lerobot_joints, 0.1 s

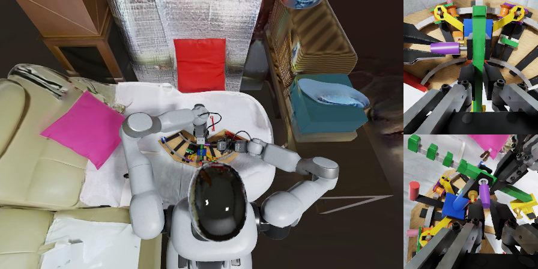R joints -4 36 -64 92 23 15 -17, 480 -21 215, 30 83 -46, 87 -5 48, 13. L joints -37 -77 95 -78 3 -34 52, 508 26 211, -1 -4 -100, 6 100 -4, 13. Camera -80 34 1396, 47 -1 -88, -2 -100 -1
{"right_j1.pos": -4.4, "right_j2.pos": 36.4, "right_j3.pos": -63.7, "right_j4.pos": 92.2, "right_j5.pos": 22.8, "right_j6.pos": 14.9, "right_j7.pos": -16.7, "right_grip.pos": 13, "left_j1.pos": -37.1, "left_j2.pos": -76.5, "left_j3.pos": 94.9, "left_j4.pos": -78.1, "left_j5.pos": 2.9, "left_j6.pos": -34.2, "left_j7.pos": 52.2, "left_grip.pos": 13}

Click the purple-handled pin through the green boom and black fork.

{"right_j1.pos": -4.4, "right_j2.pos": 36.8, "right_j3.pos": -63.7, "right_j4.pos": 92.2, "right_j5.pos": 22.8, "right_j6.pos": 14.7, "right_j7.pos": -16.3, "right_grip.pos": 0, "left_j1.pos": -37.0, "left_j2.pos": -76.4, "left_j3.pos": 94.9, "left_j4.pos": -77.8, "left_j5.pos": 3.0, "left_j6.pos": -34.6, "left_j7.pos": 52.1, "left_grip.pos": 0}
